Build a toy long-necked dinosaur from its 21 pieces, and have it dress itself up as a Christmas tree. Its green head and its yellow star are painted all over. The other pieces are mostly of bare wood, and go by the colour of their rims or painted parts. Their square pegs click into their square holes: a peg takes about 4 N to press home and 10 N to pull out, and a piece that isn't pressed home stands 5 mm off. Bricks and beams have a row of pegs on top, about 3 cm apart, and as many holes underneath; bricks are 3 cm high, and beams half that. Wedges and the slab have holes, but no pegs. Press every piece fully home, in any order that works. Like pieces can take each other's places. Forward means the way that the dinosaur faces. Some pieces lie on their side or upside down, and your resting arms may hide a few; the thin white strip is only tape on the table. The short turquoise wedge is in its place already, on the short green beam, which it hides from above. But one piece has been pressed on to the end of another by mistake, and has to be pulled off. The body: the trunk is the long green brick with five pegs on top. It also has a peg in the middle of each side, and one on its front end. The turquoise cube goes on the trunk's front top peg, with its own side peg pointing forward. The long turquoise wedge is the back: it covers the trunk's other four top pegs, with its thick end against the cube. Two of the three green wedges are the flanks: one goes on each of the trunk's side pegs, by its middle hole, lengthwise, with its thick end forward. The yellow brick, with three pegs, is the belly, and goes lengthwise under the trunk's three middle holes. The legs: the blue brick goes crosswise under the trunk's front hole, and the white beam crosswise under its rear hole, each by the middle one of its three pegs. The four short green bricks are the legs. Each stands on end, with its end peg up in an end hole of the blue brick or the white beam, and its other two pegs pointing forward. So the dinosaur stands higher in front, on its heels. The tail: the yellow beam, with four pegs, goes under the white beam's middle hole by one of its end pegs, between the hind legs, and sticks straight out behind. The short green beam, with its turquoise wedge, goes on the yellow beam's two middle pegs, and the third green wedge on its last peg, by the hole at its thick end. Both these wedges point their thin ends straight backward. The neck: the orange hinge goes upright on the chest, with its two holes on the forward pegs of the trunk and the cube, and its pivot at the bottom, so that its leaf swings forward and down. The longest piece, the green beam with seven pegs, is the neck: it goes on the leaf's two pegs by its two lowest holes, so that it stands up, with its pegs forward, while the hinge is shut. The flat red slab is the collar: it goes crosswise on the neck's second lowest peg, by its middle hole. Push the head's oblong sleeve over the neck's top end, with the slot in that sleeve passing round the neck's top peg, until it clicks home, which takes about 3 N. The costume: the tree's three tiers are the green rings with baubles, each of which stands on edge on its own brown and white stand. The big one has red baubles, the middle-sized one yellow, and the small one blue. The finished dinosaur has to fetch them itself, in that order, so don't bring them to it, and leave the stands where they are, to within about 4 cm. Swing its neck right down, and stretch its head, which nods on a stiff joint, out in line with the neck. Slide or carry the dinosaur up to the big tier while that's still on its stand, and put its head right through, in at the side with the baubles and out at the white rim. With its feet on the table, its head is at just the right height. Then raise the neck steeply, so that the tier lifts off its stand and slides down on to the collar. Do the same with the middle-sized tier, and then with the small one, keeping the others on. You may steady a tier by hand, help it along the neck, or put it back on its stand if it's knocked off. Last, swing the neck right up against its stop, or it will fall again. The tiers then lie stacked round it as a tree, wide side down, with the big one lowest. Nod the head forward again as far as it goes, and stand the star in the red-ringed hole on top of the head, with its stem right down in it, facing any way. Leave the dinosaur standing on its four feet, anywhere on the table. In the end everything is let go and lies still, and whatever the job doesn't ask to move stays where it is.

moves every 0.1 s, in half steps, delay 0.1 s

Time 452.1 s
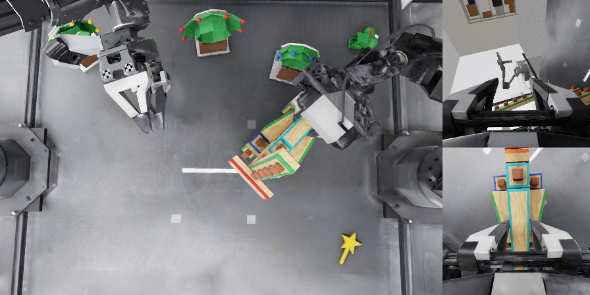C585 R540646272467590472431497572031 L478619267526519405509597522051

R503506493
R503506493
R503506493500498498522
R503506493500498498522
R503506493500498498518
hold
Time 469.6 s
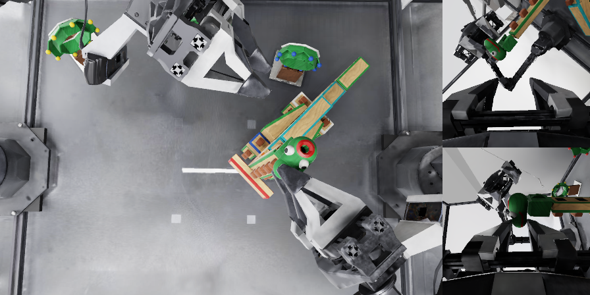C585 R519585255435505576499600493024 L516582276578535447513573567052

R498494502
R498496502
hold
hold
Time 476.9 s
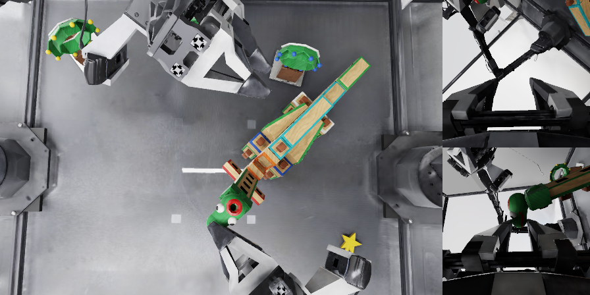C585 R498598237436500577495600496024 L515582276578535447513573567052

R452528466498504500490
R457524471
R458530474
R454534475498506500490
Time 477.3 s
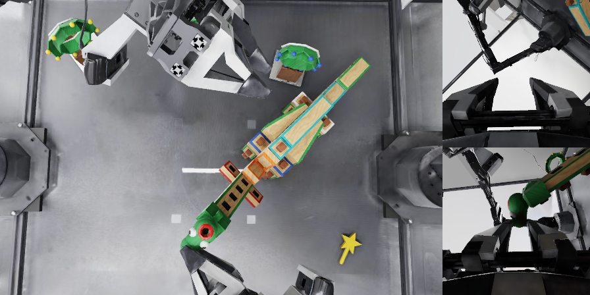C585 R490604229436500577495600496024 L515582276578535447513573567052

R461528480498506500490
R464530485498506500490
R463536481498506500490
R466530487496506501490
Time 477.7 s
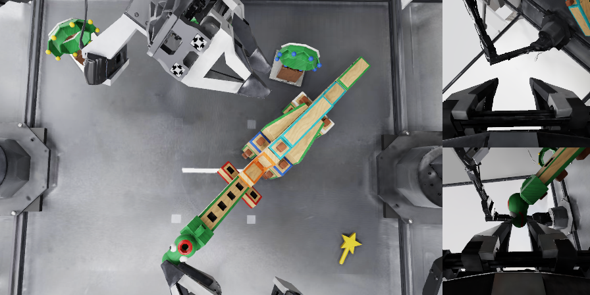C585 R483613223436500577496600496024 L515582276578535447513573567052

R468532486497504503490
R468540486497504505490
R473532489495504505490
R475534489495504507490
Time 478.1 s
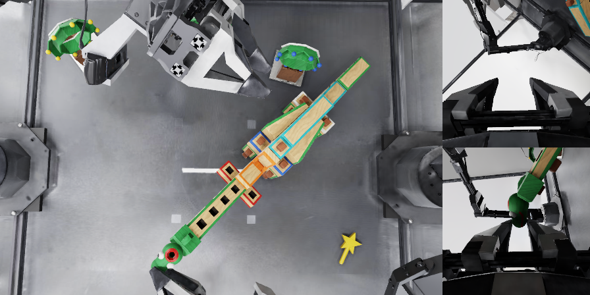C585 R477624218437501577497600496024 L515582276578535447513573567052

R475538489493504508490
R480530492493504508490
R483526496493504508490
R485522495494502510490
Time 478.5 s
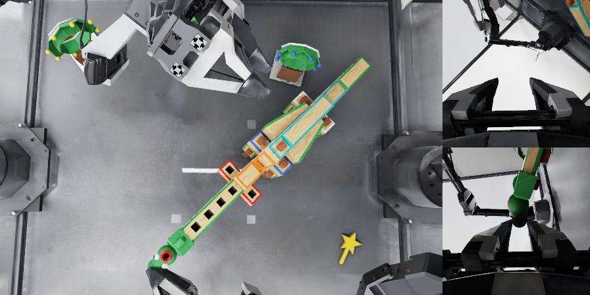C585 R474635215437502578496600494024 L515582276578535447513573567052

R488506501496502509490
R490504500496502509490
R490500500496502509490
R490504502496502509490
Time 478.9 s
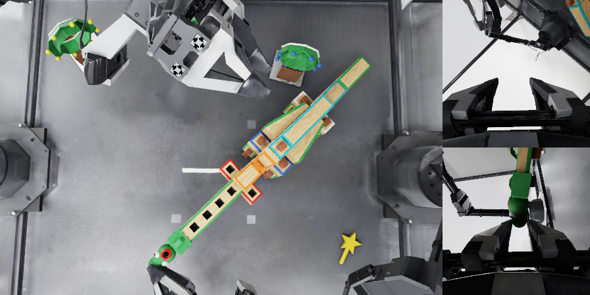C585 R473643214437502578495600493024 L515582276578535447513573567052

R491488504495502507490
R493484504495502507490
R492482502496502509490
R492484502496502509490
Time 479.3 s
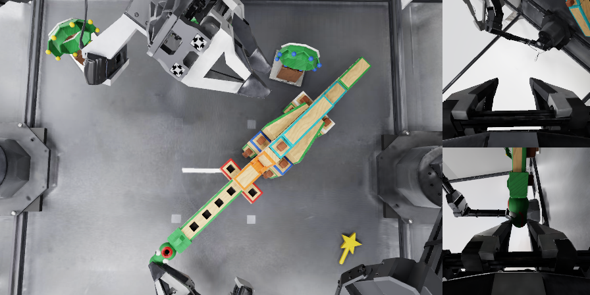C585 R473647214438502578495600493024 L515582276578535447513573567052

R492486502494502510490
R492484502494500510490
R492488502493500508490
R493492504493502508490
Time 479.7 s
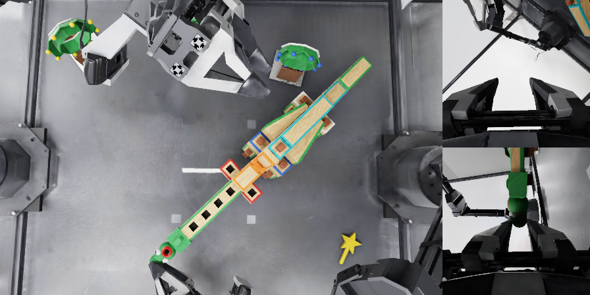C585 R472649213437501578494600494024 L515582276578535447513573567052

R495486503493502508490
R495480505493502508490
R497476505493502508490
R497476505493502508490
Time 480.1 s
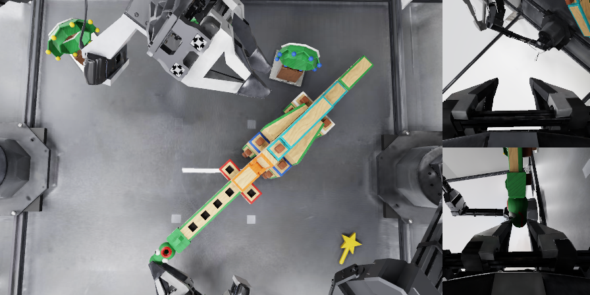C585 R472650213437501578494600493024 L515582276578535447513573567052

R497476505493502508490
R497476505493502508490
R497476505493502508490
R497478503495502505490
R497480505
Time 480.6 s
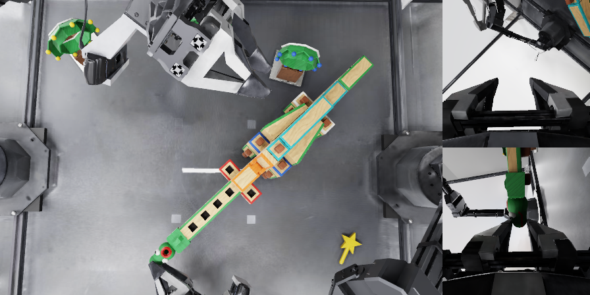C585 R472650213438502578492599492024 L515582276578535447513573567052

R497482503
R498484502
R498488500
R500492498
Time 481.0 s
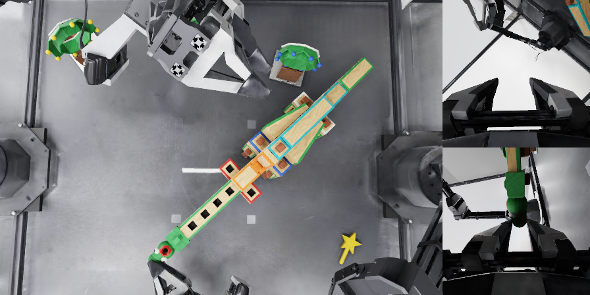C585 R472648214439502579490599490024 L515582276578535447513573567052

R499496496
R501498496
R501498496
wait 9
R499500496500498500523 L478496519
R499502496500498500523 L458494540
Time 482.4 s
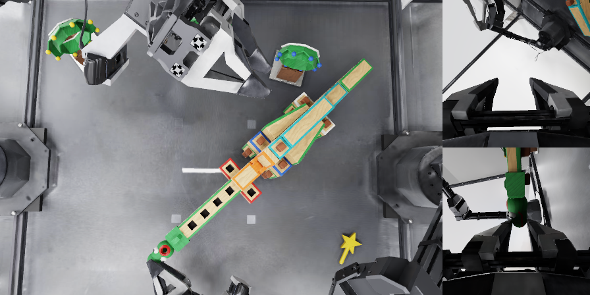C585 R471648215439502579490599490026 L515582276577535447513573567052

R500500498500500500519 L442490554
L438492563
L435494559
L440496552
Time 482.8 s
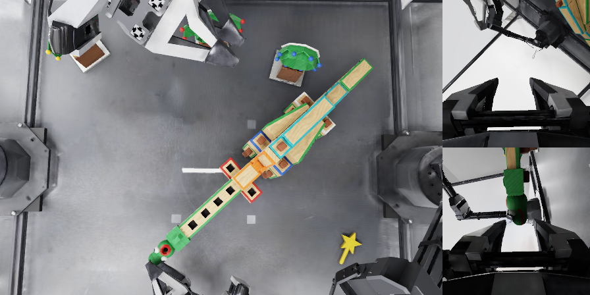C585 R471648214438501578490599490045 L505580286578535448513572568052

L438494554
L438496554
L438496554
R498500500502500498500 L460496533
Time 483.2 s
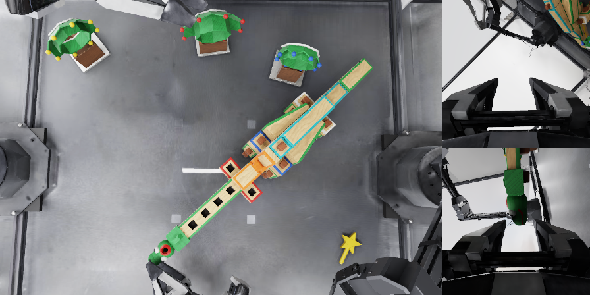C585 R471648214438501579490599490045 L495579295578535448513573568052

R496498499503502495500 L481498514
R499498486 L495500503
R504502472
R521508455
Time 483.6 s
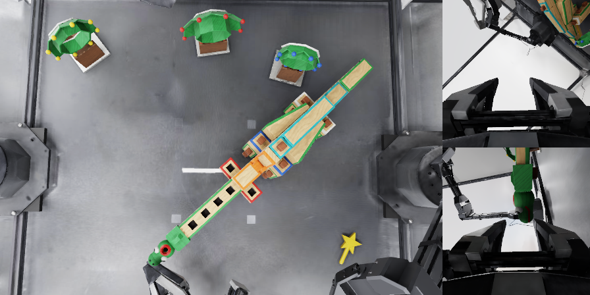C585 R471645213439502579491599491045 L492578297578535448512573567052

R536506439
R530480448503498497511
R519456465503498497511
R508440482502500498506
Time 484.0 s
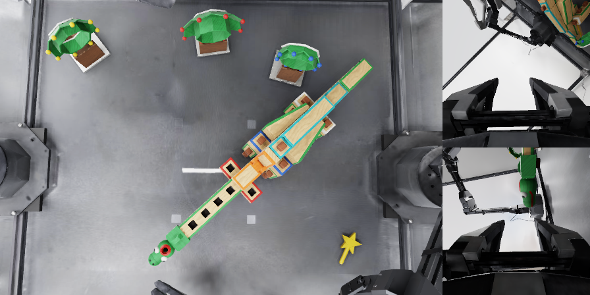C585 R476642204438501579492599492052 L492578297578535448513573567052

R503420505496504501500
R498410519492506502500
R497408525492506502500
R497434523495504503500
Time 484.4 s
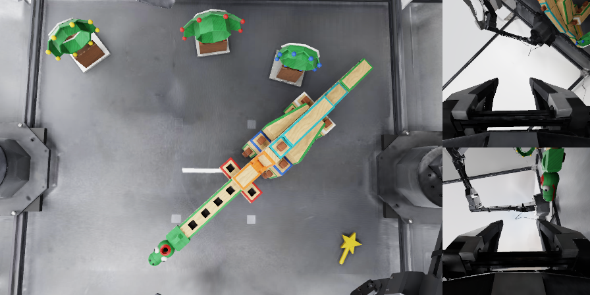C585 R477629203439503579493599491055 L492578297578535447513573567052

R496452548486510503500
R495460571480514502500
R494460583476518503500
R496472593472520504500
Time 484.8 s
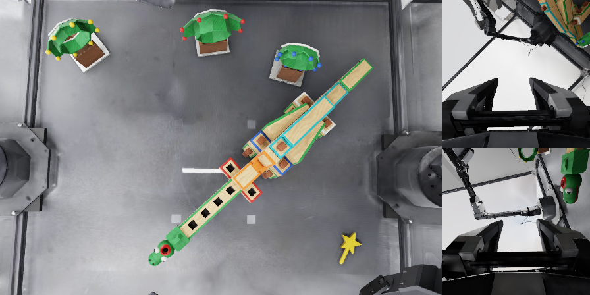C585 R477622209443509582491598483055 L492578297578535447513573567052

R498488595470522504500
R501494580474518504500
R506502576474520504500
R509508580472522504500
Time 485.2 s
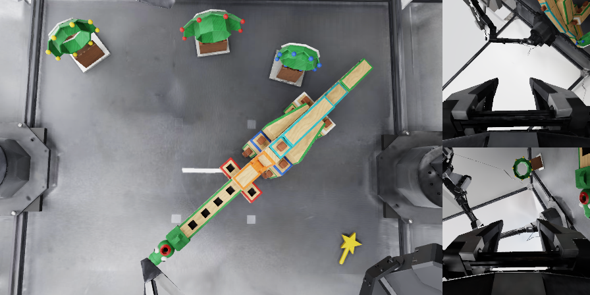C585 R477620224454523586485593467055 L492578297578535447513573567052

R509506568478518503500
R512506575477520505500
R515508579471524506500
R512506563479520505500
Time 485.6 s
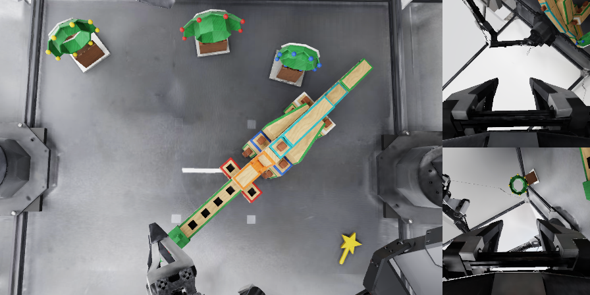C585 R479621235464536586477586454055 L492578297578535447513573567052

R516506566477522507500
R524512573473526508500
R529512578467528509500
R533510585467532509500
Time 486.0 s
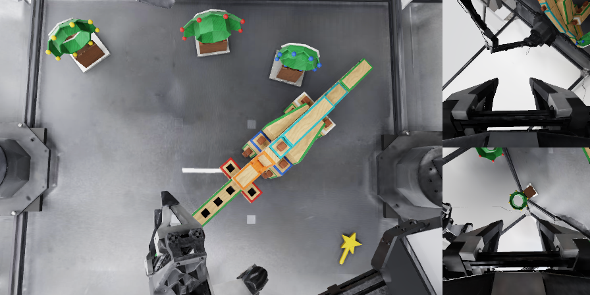C585 R483622244472546584468578447055 L492578297578535447513573567052

R536510580467534509500
R536512570469532509500
R524512546479522507500
R525510538481520506500
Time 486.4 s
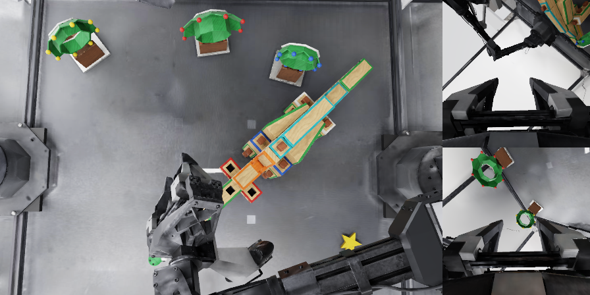C585 R489622257485561578451564440055 L492578297578535447513573567052

R526512533481520506500
R524510536481520506500
R517510533487516505500
R516510527490514502500
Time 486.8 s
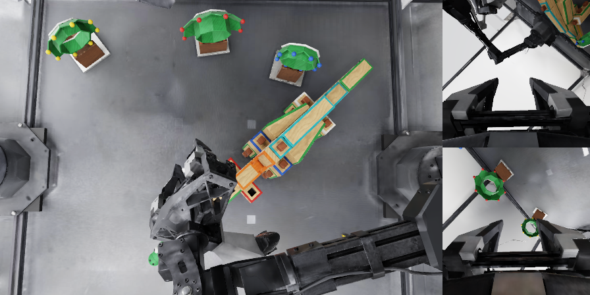C585 R493623261490568572443555440055 L492578297578535447513573567052

R517510521490512502500
R514508517491512504500
R515508521491512504500
R515510523490512502500
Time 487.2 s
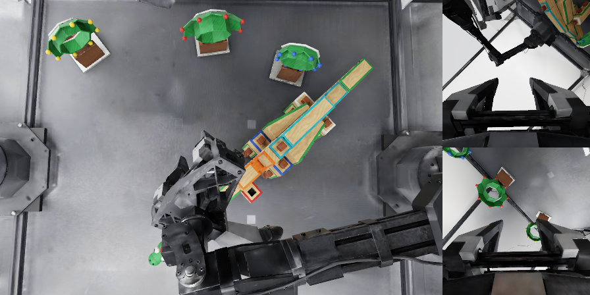C585 R495623263492572569438551440055 L492578297578535447513573567052

R513510522490512502500
R513510520492512502500
R509512512494508501500
R506510507
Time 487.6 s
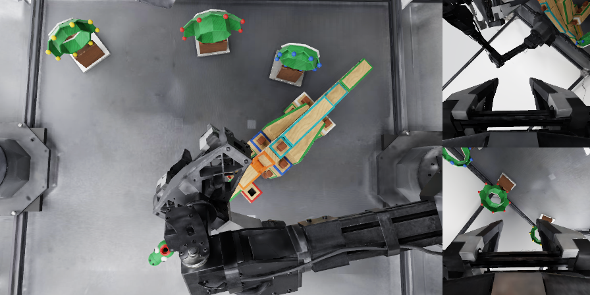C585 R497623265494575566434547441055 L492578297578535447513573567052

R503512505
R501512506
R501510506
R501508506
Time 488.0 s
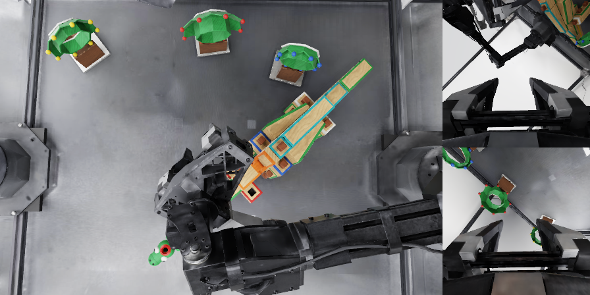C585 R497623266495575566434547441055 L492578297578535447513573567052

R501508506
R500504502
R500504502
hold
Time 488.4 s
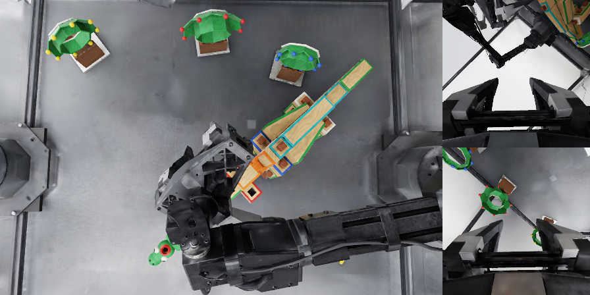C585 R497624266495575566433547442055 L492578297578535447513573567052

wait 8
R513500513491512504500
R530500524479524509500
R540496534474532514500
R545490539472536514500
R544490531472536514500
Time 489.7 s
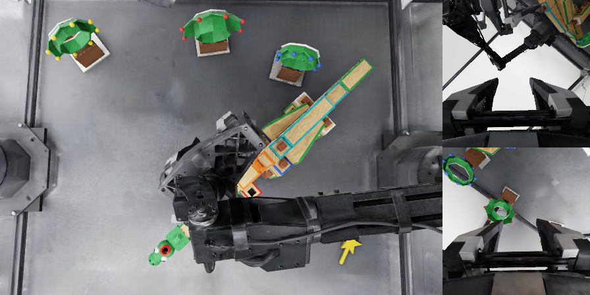C585 R503624271501583556421535449055 L492578297578535447513573567052

R544492525472534514500
R545490521470534515500
R543490517470534515500
R542488515472534514500
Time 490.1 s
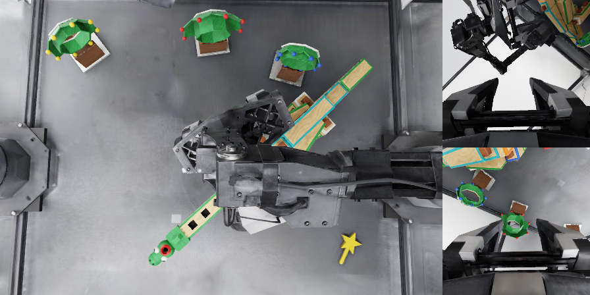C585 R510623275504591540409520464055 L492578297578535447513573567052

R539486512472534514500
R540486506472534514500
R538488506472536514500
R537486502472536514500
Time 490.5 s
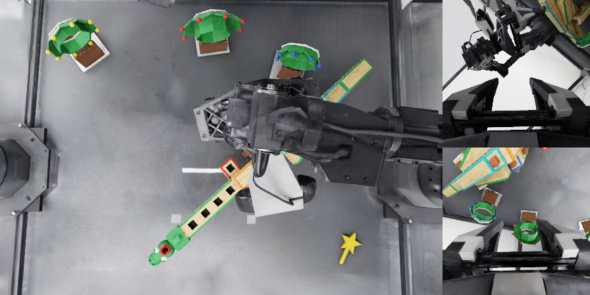C585 R516621276504596526402509480055 L492578297578535447513573567052

R535486501472536514500
R534484497472536514500
R532482497472534514500
R531482493470534513500
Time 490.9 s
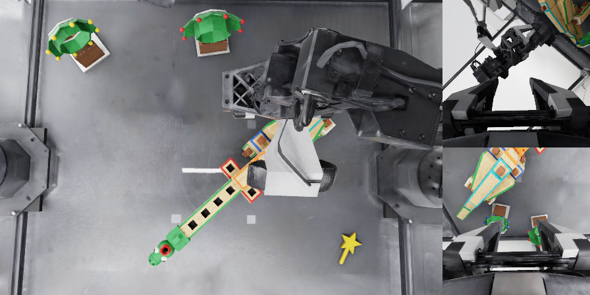C585 R524617277499600509400498505055 L492578297578535447513573567052

R529480492470536513500
R528478490470536513500
R526476488470534515500
R526476488470534515500
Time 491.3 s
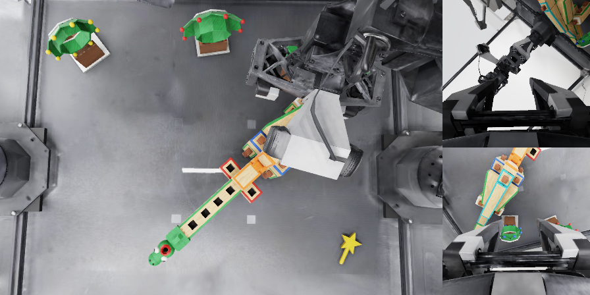C585 R528613276492600495403493525055 L492578297578535447513573567052

R524474487470536513500
R521472485470536513500
R519474484468534513500
R519474484468534515500
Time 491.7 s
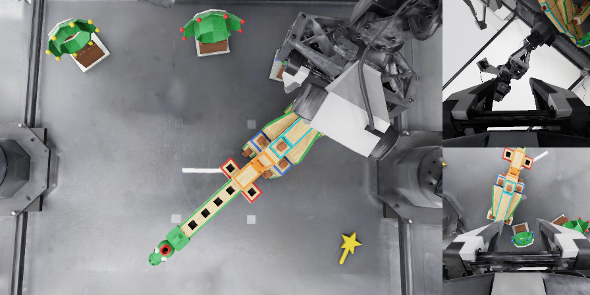C585 R533607274480596481413491549055 L492578297578535447513573567052

R517476484468534515500
R513490483466532514500
R507502484465532516500
R499538488472524512500
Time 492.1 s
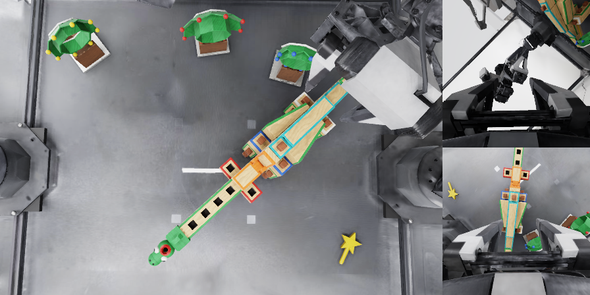C585 R537603272466589470426494567055 L492578297578535447513573567052

R494566493479518509500
R492580493485512505500
R492584493491506504500
R493580495494504501500
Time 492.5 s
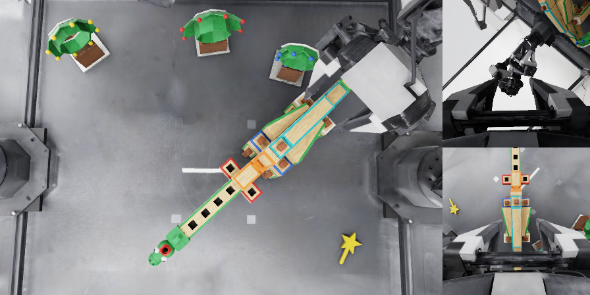C585 R537613271460586467432497573055 L492578297578535447513573567052

R492572493
R492558493
R490548490
R487540488
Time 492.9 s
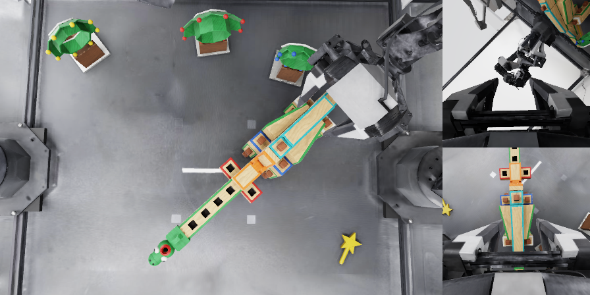C585 R538625271459586468434496575055 L492578297578535447513573567052

R485536487
R483532487494498499500
R485530487494498499500
R487530488493498497500
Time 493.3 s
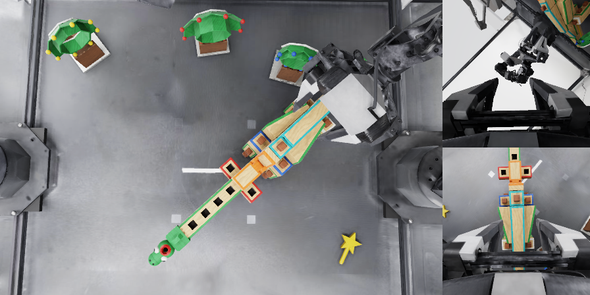C585 R537628270459585468434496575055 L492578297578535447513573567052

R485528489495498497500
R485528489495498497500
R487526488
R490520492493498497500
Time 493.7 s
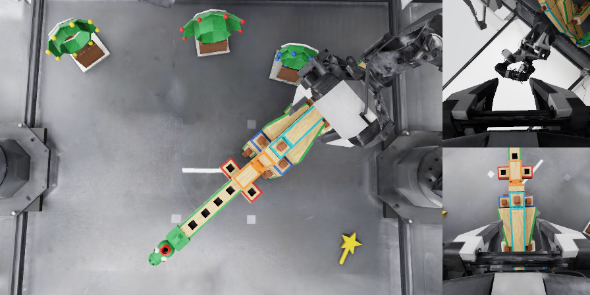C585 R536631269459585468434496575055 L492578297578535447513573567052

R490514494493500497500
R492512493493500497500
R492512493
R492512493
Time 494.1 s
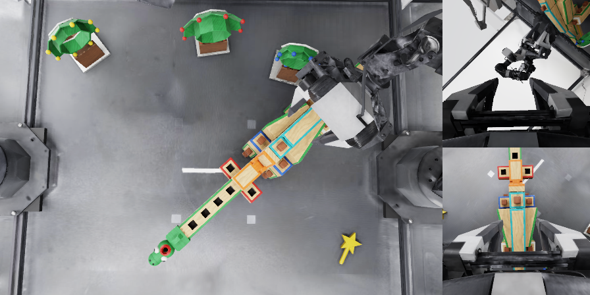C585 R536632269459585467433497575055 L492578297578535447513573567052

R495508495
R495506497
R498502498
hold
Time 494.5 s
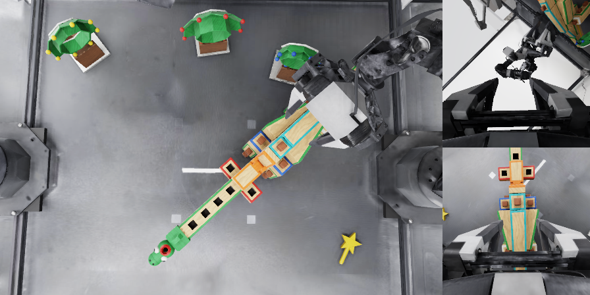C585 R535633268460585466433499575055 L492578297578535447513573567052

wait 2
R497506497
R495512495
R494516491
R494518491
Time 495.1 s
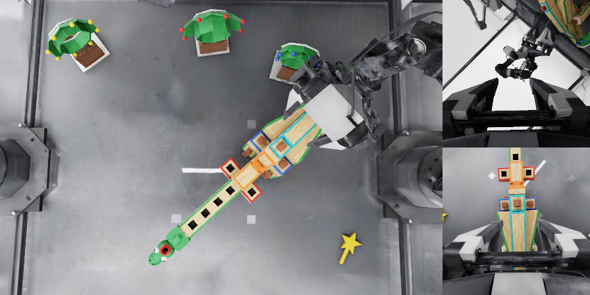C585 R534635267460585466433499575055 L492578297578535447513573567052

R494518491
R492520492
R492518493
R492518493
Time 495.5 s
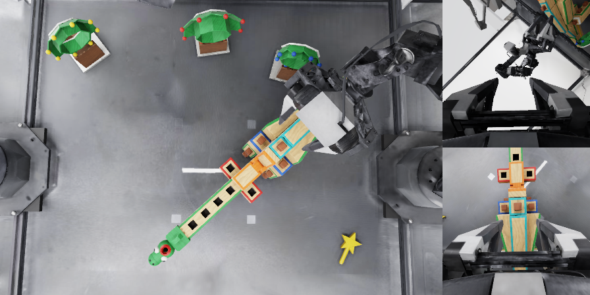C585 R533638266460585466433499575055 L492578297578535447513573567052

R496518493
R494518491500498500500
R494518491
R494518491
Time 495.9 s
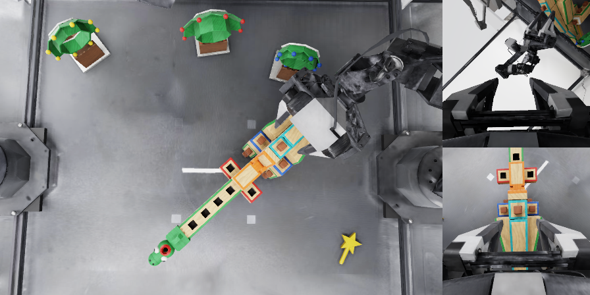C585 R531641265460585465433499574055 L492578297578535447513573567052

R494518493
R496518493
R497512495
R497512495
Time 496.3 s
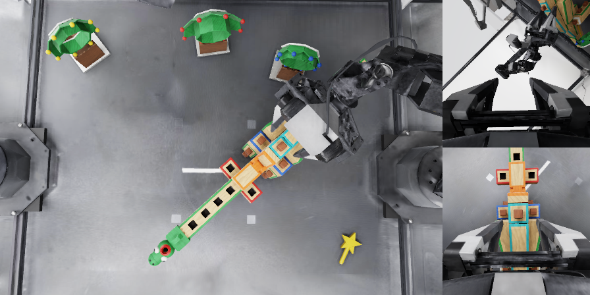C585 R530643264460585465433499574055 L492578297578535447513573567052

R495512495
R497512495
R499508496
hold
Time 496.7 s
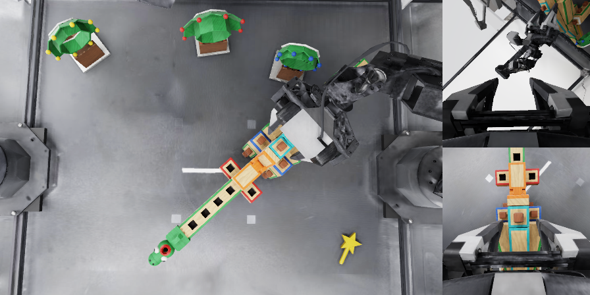C585 R529645263460585465433499574055 L492578297578535447513573567052

hold
hold
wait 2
R500500500500500500460
R500498500500500500460
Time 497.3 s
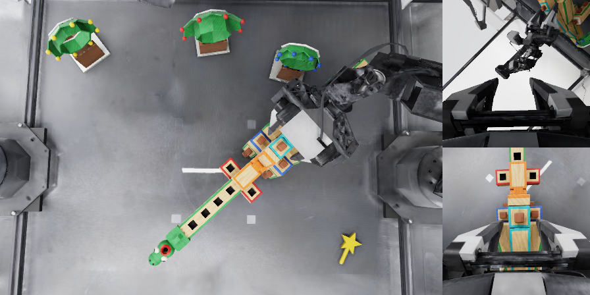C585 R530645263460585465433499574049 L492578297578535447513573567052

R500498500500500500460
R500500500500500500470
R500498502500500500470
R500498500500500500470
